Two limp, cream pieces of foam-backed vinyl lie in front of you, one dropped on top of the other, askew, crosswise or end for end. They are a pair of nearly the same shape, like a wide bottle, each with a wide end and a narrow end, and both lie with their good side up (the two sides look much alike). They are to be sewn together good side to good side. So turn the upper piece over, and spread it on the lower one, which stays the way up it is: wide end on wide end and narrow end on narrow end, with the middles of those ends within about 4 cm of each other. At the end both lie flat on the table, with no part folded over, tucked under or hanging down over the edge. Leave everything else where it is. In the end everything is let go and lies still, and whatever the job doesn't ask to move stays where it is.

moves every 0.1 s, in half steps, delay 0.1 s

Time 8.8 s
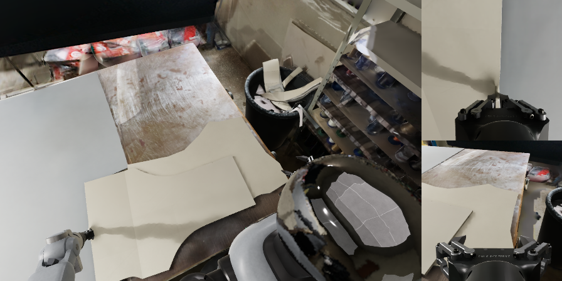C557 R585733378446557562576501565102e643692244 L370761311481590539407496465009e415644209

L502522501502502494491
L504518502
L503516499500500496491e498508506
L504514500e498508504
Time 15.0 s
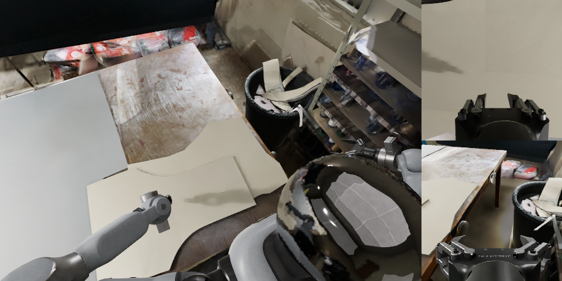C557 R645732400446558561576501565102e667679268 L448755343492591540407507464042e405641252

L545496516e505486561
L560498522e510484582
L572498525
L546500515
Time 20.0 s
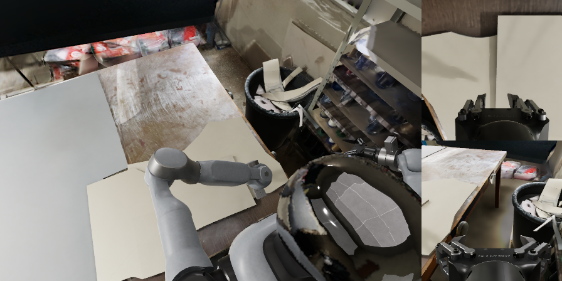C557 R645732400446557562576501565102e667679268 L540765375500591540408516465042e462655332

L496518498
L496516498
L498514499
L498514499
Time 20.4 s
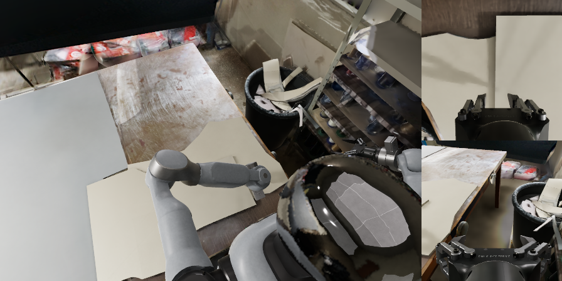C557 R645732400446557562576501565102e667679268 L540768375500591541408516465042e462658332

L498514499
L498514499
L498510499
L498504499500500500460
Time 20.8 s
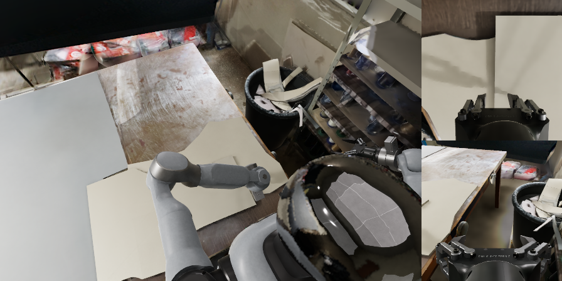C557 R645732400446557562576501565102e667679268 L540770375500591541408516465042e462660331

L498502499500502500460
L498502499500500500470
L496502498500500500489
L496502498500500500492
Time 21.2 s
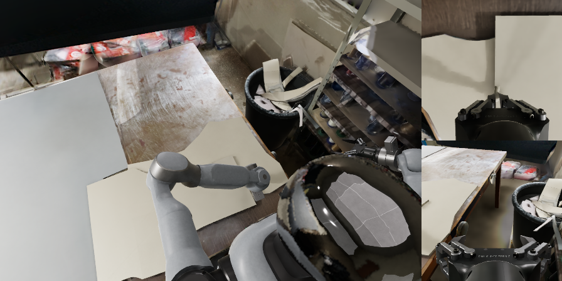C557 R645732400446557562576501565102e667679268 L540770376501591541408516466009e462660331

L496502498500500500492
L498502499500500500492
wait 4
L498486499502500496492
L498470499503500493492
L507436503504500484492
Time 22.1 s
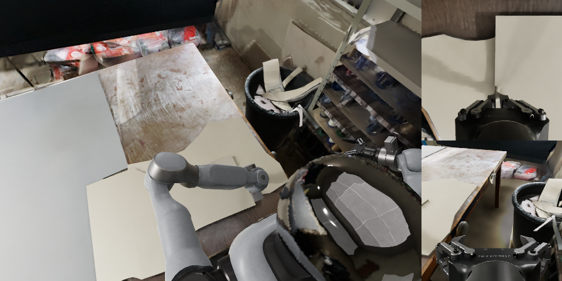C557 R645732400446557562576501565102e667679268 L539769375502591541408518466009e460659330

L516412504507500477492e451450487
L524390505511500472492e444440479
L525378502512502470492
L528372501510502470492
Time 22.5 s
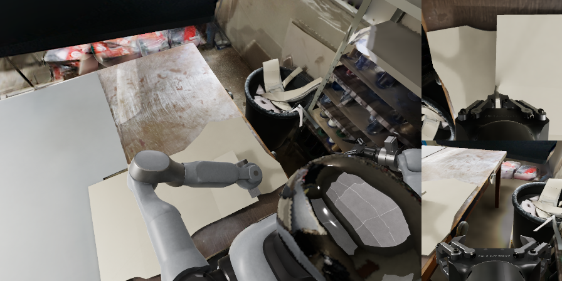C557 R645732400446557562576501565102e667679268 L541752376516587546412534466009e449650326

L529372503510502470491
L533372505512504470491e450454464
L527376507512502470491e456452465
L527376509513502473491
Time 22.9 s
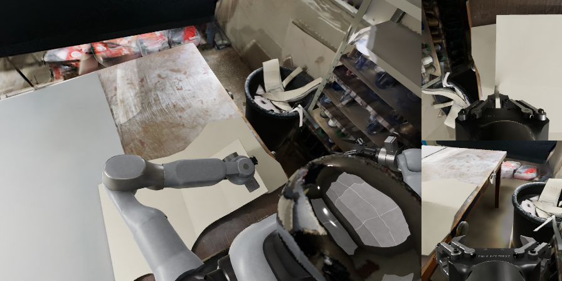C557 R645732400446557562576501565102e667679268 L545727378533578552422554469009e437643318

L527378509511502474491
L531376508511502474491
L529374514512502475491e476470473
L531374513512502475491e483466478
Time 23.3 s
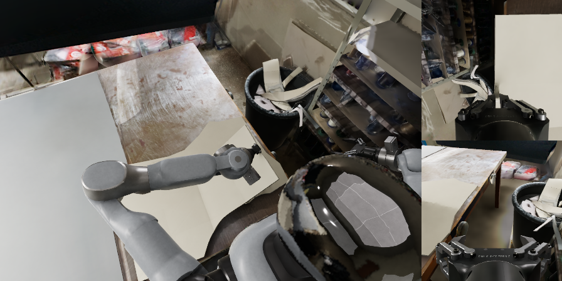C557 R645732400446557562576501565102e667679268 L550700380549566558435571474009e429637311

L529372514512502477491
L530372512509502478491
L529370514509502478491
L527370518511500479491
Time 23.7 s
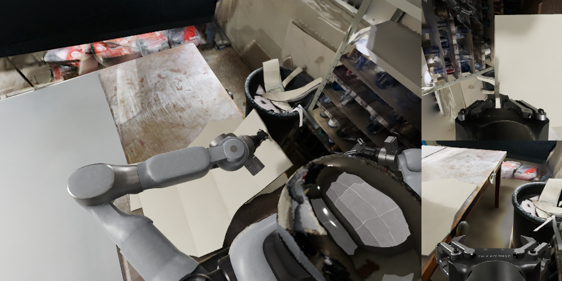C557 R645732400446557562576501565102e667679268 L555679382557555560445581478009e427633308

L527372520511500479491
L527374518511500479491
L526376515510500480491
L526380515508502481491e511472505
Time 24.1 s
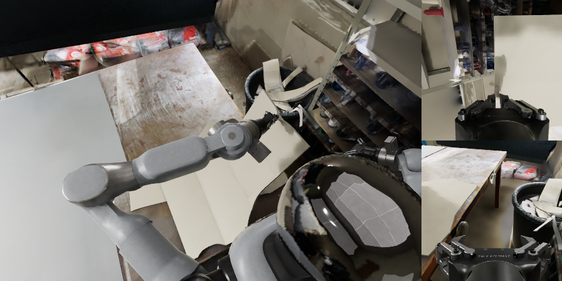C557 R645732400446557562576501565102e667679268 L560655385564543563457589483009e427631307

L526382515508502481491e512470507
L525388517509500484491
L526394515509500484491
L526400515506500485491
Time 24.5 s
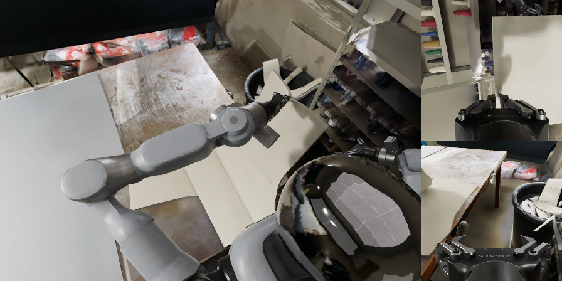C557 R645732400446557562576501565102e667679268 L565635387569533564467594487009e429626309

L526406515506500485491
L528412511507500488491
L528418511505500489491
L529424510505500489491
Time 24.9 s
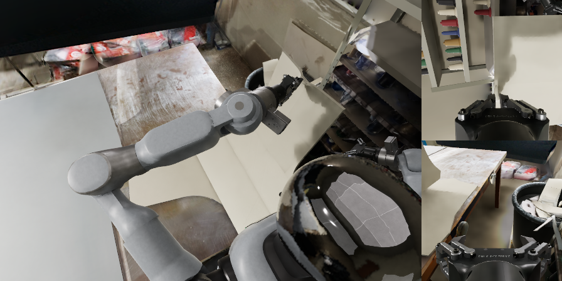C557 R645732400446557562576501565102e667679268 L570619389572525565475596490009e434623312

L525428512505500489491
L524434510504500491491e521468506
L525436508506500492491e520464504
L522444509505500493491
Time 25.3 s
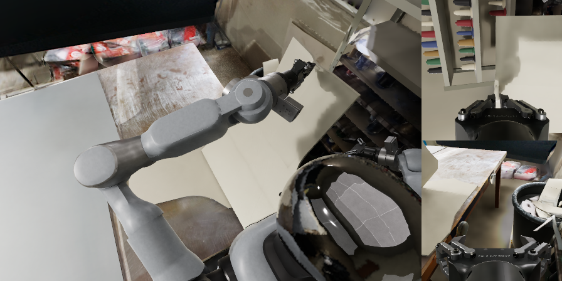C557 R645732400446557562576501565102e667679268 L576606391573519566481598492009e438618315

L522452509502500494491
L520450508503500493491
L519452506503502493491
L517460505502502494491e515474500
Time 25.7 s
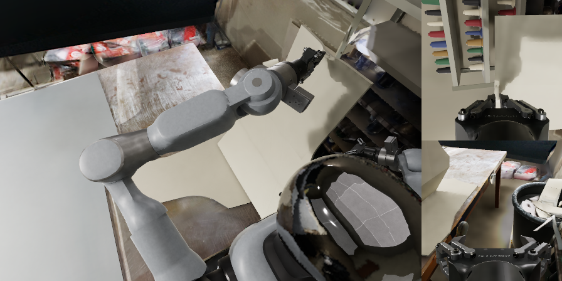C557 R645732400446557562576501565102e667679268 L580599393573516566484599494009e442614317

L518462503e515468495
L517470505503500497491
L515474506
L513478505502500496491
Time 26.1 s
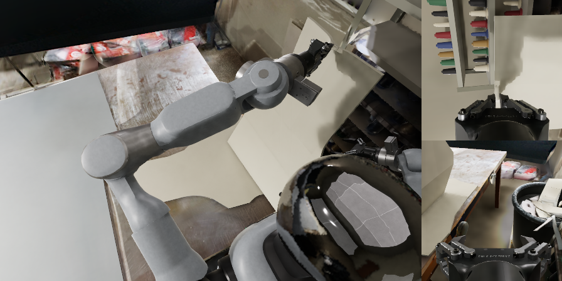C557 R645732400446557562576501565102e667679268 L583594394574514566486599495009e445610317

L512478503
L513480501e507478492
L513478501502500494491e506474490
L510480502
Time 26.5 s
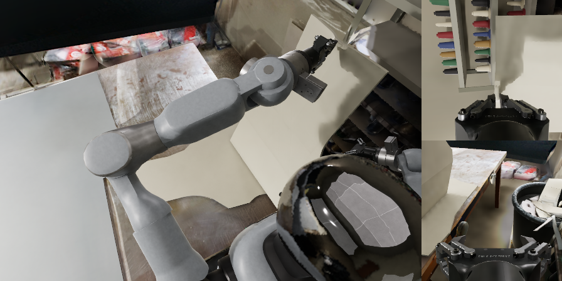C557 R645732400446557562576501565102e667679268 L585592395574513566488599495009e447608317

L509484504
L512480503
L512480503
L511480505
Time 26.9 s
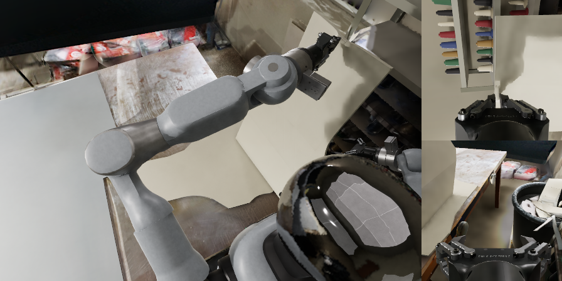C557 R645732400446557562576501565102e667679268 L587590396574512566488599495009e449606317

L512480507502502496491e509478493
L510480513e509478493
L504482521
L504484528503498497491
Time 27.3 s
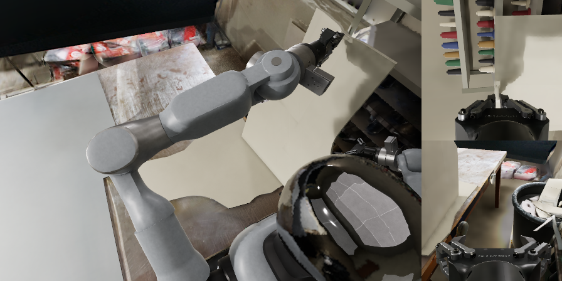C557 R645732400446557562576501565102e667679268 L588589398575511565489599495009e451603316

L504484532
L501486535
L494486541e509490499
L491486544e507490499
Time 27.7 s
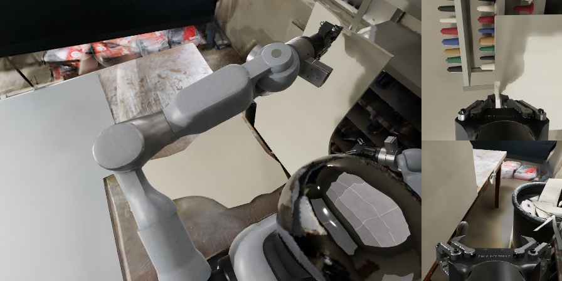C557 R645732400446557562576501565102e667679268 L589588404574511566490599496009e453603318

L488484545502500496491
L485484546
L482486549
L481484546
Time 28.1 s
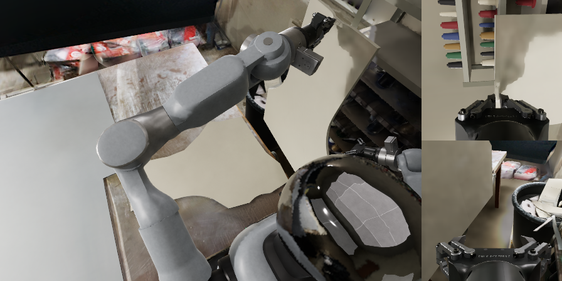C557 R645732400446557562576501565102e667679268 L586587413575510566490599496009e454603318

L482484544e509492499
L483486543e509490499
L486482540
L490482535
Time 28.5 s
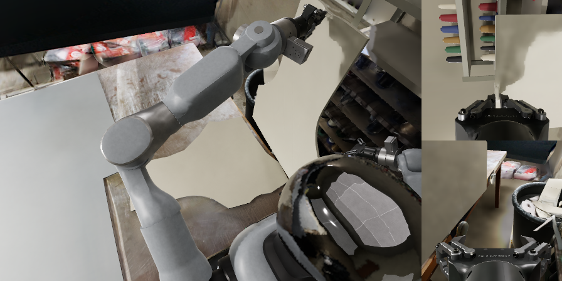C557 R645732400446557562576501565102e667679268 L583586422575510566490599496009e456602319

L491484533502500496491
L493488527
L496488524
L500486515
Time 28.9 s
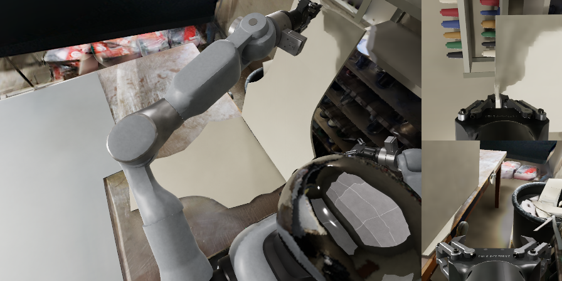C557 R645732400446557562576501565102e667679268 L581585428575509566491600496009e458603320

L501488509e508490497
L500490504e504490495
L503488499
L503488497
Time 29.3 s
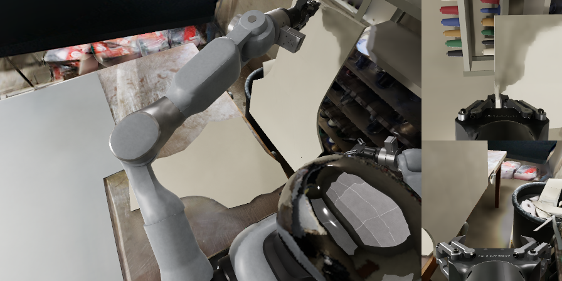C557 R645732400446557562576501565102e667679268 L580585430574509566491600496009e459602320

L505488498
L505488498
L503490497
L501492498
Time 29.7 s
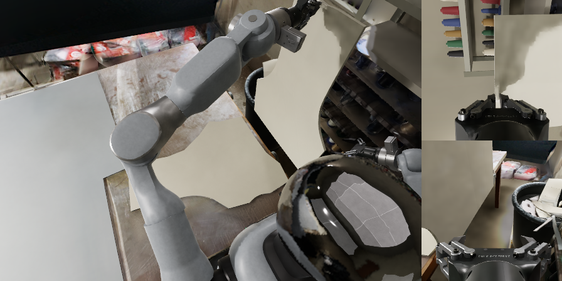C557 R645732400446557562576501565102e667679268 L581585430575509566491600496009e459602321

L501494498
hold
hold
hold
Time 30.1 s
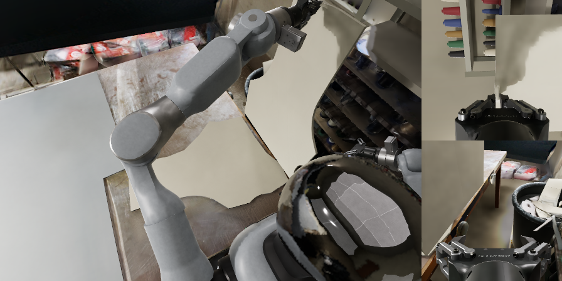C557 R645732400446557562576501565102e667679268 L581584430575508566492600497009e460602320

hold
hold
hold
hold
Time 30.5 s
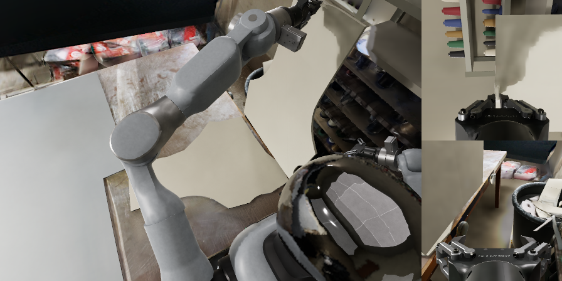C557 R645732400446557562576501565102e667679268 L581584430575508566492600497009e460602320

hold
hold
hold
hold
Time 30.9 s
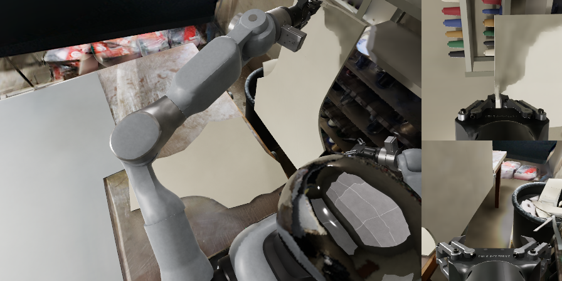C557 R645732400446557562576501565102e667679268 L581584430575508566492600497009e460602320

hold
hold
hold
hold
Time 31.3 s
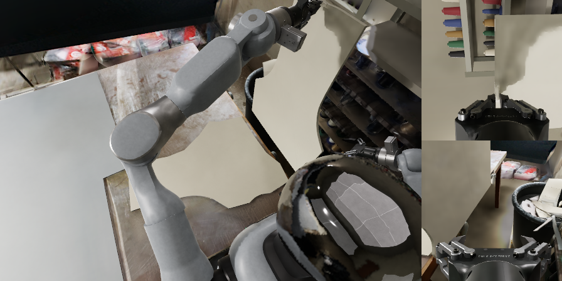C557 R645732400446557562576501565102e667679268 L581584430575508566492600497009e460602320

hold
hold
hold
hold
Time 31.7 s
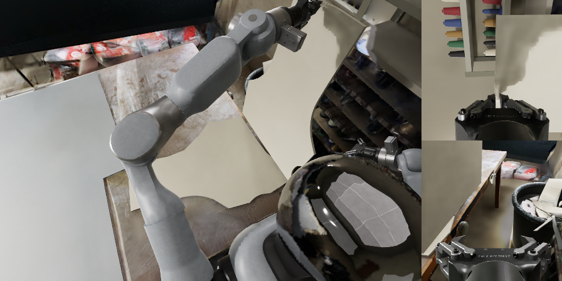C557 R645732400446557562576501565102e667679268 L581584430575508566492600497009e460602320

hold
hold
hold
hold
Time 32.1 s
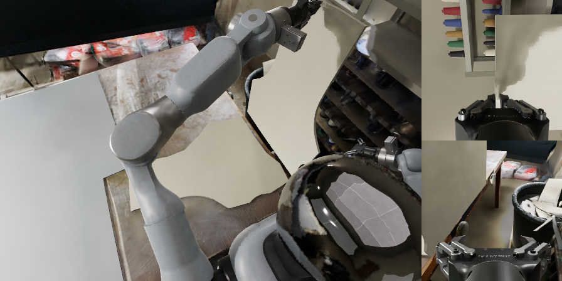C557 R645732400446557562576501565102e667679268 L581584430575508566492600497009e460602320

hold
hold
hold
hold
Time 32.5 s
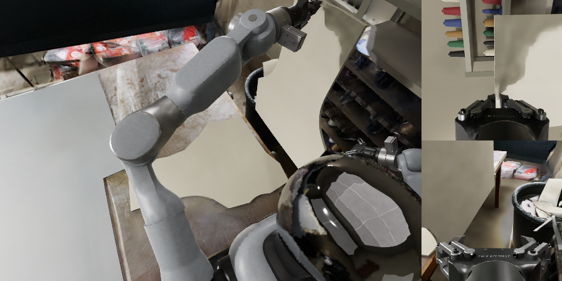C557 R645732400446557562576501565102e667679268 L581584430575508566492600497009e460602320

hold
hold
hold
hold
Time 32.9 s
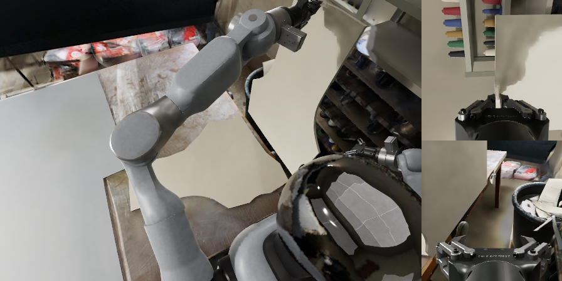C557 R645732400446557562576501565102e667679268 L581584430575508566492600497009e458602320

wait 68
L478506491501502498491
L456514480502506496491
L440522478502506496491
L442526474501506498491
L444530473500508500491
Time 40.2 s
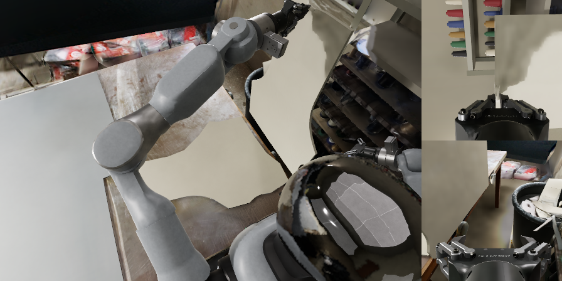C557 R645732400446557562576501565102e667679268 L571586426577506564494600498009e449606317

L443532475500506500491
L454528481
L456534480
L452538476
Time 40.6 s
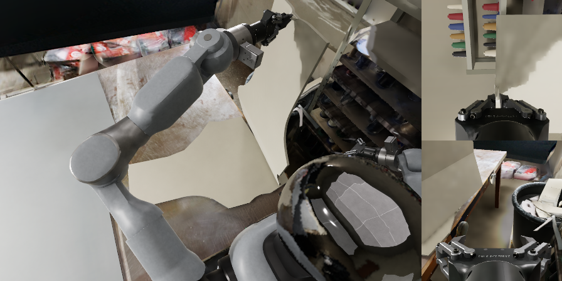C557 R645732400446557562576501565102e667679268 L559590422579505562495600498009e439611311

L440540478
L467528484
L470528483
L457532478499504502491
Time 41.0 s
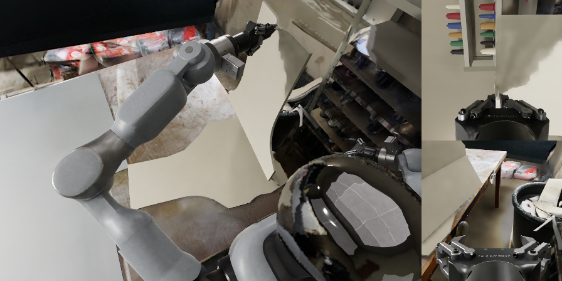C557 R645732400446557562576501565102e667679268 L549596418579505562495600498009e430615305

L437540481
L464530487
L468530483e477506471
L458534476e470510462
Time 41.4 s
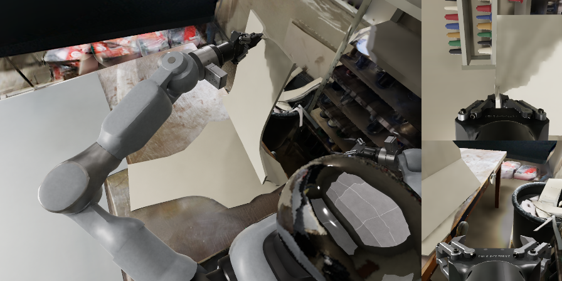C557 R645732400446557562576501565102e667679268 L539601415579505561495600498009e424618299

L439542479
L469530487
L471534486497500503491
L461540480
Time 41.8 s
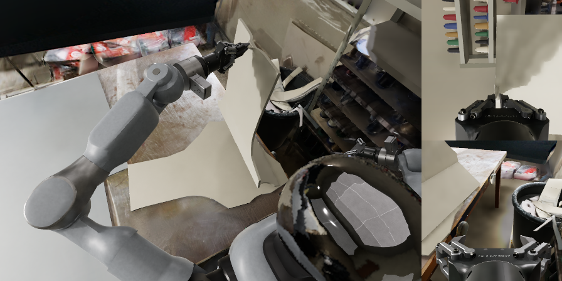C557 R645732400446557562576501565102e667679268 L530606412579506561494600498009e418621292

L445550482
L470536488
L473536487
L465544481
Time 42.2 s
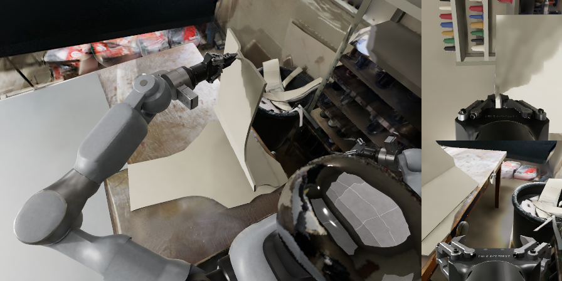C557 R645732400446557562576501565102e667679268 L521613408579506561494600498009e414625285

L449558483
L473538487
L471536486
L460542481
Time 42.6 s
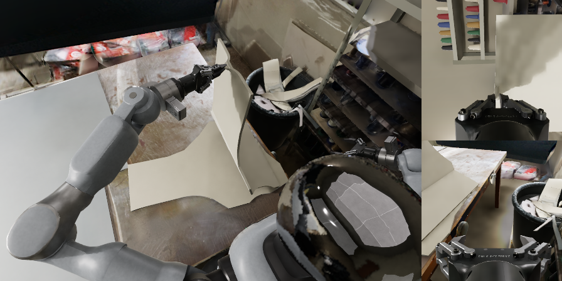C557 R645732400446557562576501565102e667679268 L513621405579507561494600498009e410629279

L446554484
L472536489
L471534486501502498491
L461542480
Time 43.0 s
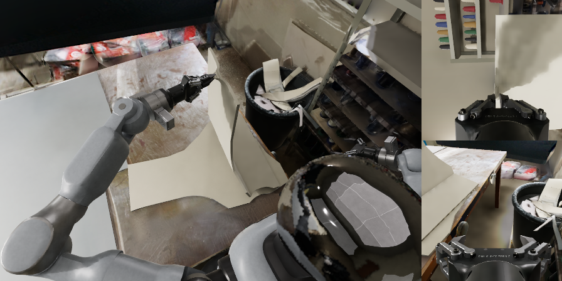C557 R645732400446557562576501565102e667679268 L504628403579506561494600498009e408633272

L444554484
L470532490
L467532491
L457542484499500497491
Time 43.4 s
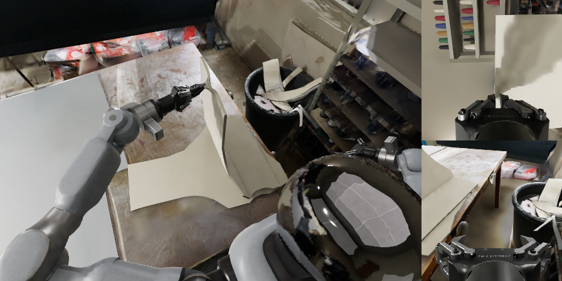C557 R645732400446557562576501565102e667679268 L496635399579505560494600499009e406637266

L441554485
L465538490
L467534491501500498491
L459542483
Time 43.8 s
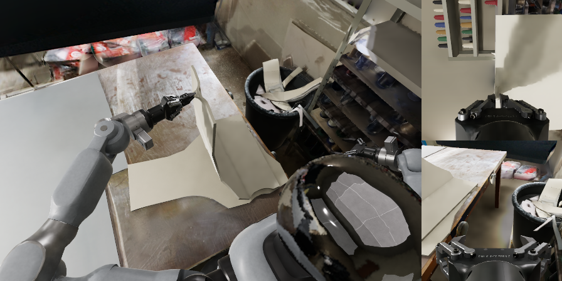C557 R645732400446557562576501565102e667679268 L488642396579504561496600499009e405640261

L441556485e497502471
L463534491e500490485
L464534492
L457542484499500497491
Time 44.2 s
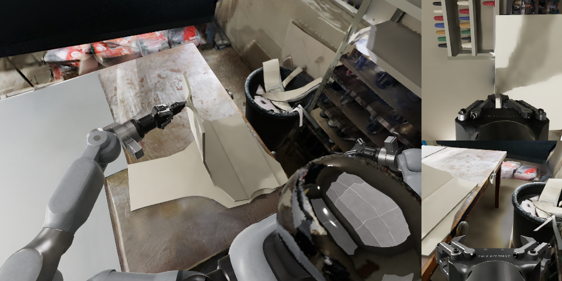C557 R645732400446557562576501565102e667679268 L479650393580503560496600500009e405641256

L441558485
L464540492
L467536491e502444501
L459544483e513378521
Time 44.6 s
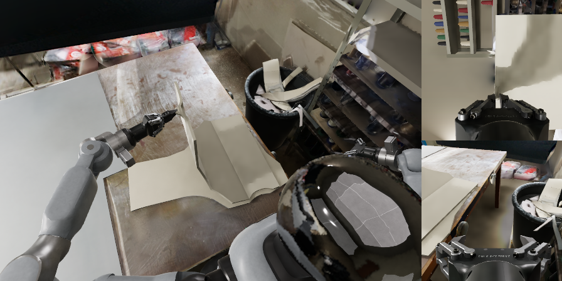C557 R645732400446557562576501565102e667679268 L471657391579502561498600500009e405639254

L440564482496500505491
L444552484495500507491e529382544
L436554482494498508491e526420537
L440558484497498507491e515466528
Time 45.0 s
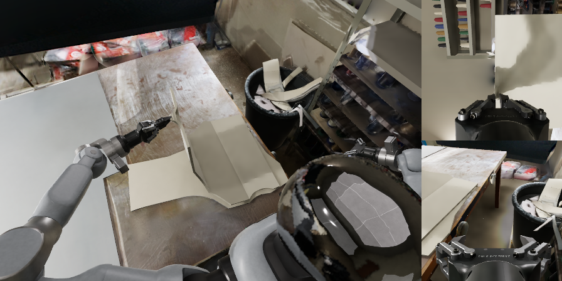C557 R645732400446557562576501565102e667679268 L462665387580503560497600500009e409619261

L444562484496498505491
L464540492
L467538491496500505491
L460548486497502507491e504498521
